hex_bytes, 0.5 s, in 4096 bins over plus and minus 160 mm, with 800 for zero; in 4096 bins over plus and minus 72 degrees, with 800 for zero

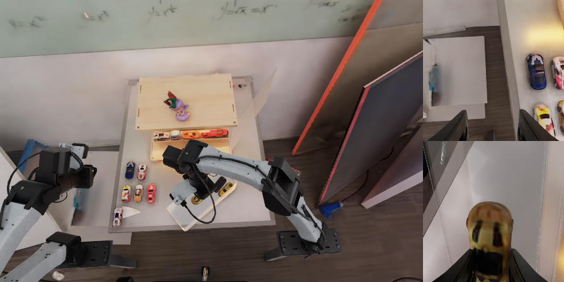R -27 862 257, 6 98 -18, -61 18 77, 28. L -402 793 315, 3 81 58, 100 0 -5, 40. Camera 956, 1 88 47, 100 -1 0

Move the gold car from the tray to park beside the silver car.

B798D56B782F914BB3D1680080080080080080094F
